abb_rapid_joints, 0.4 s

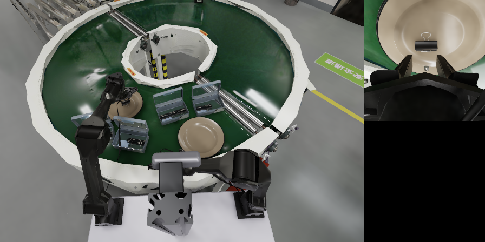R joints 77 108 -68 -35 47 -94, 195 53 42, 46 12 -88, 20 -98 -2, 20. L joints -9 125 -112 13 58 -35, 539 269 87, 42 15 -90, -37 93 -2, 38. Camera -128 -18 877, 54 -2 -84, -6 -100 -2
T_ROB_R: MoveAbsJ [76.6,107.8,-68.0,-35.1,46.7,-93.9], vmax, fine, tool0;
T_ROB_R: g_MoveTo 19.8;
T_ROB_L: MoveAbsJ [-8.8,125.4,-112.2,13.4,58.3,-34.8], vmax, fine, tool0;
T_ROB_L: g_MoveTo 37.8;

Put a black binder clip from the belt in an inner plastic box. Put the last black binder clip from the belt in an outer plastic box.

T_ROB_R: MoveAbsJ [74.8,108.0,-72.7,-31.4,50.2,-97.6], vmax, fine, tool0;
T_ROB_R: g_MoveTo 0.0;
T_ROB_L: MoveAbsJ [-8.8,125.4,-112.2,13.4,58.3,-34.6], vmax, fine, tool0;
T_ROB_L: g_MoveTo 38.1;
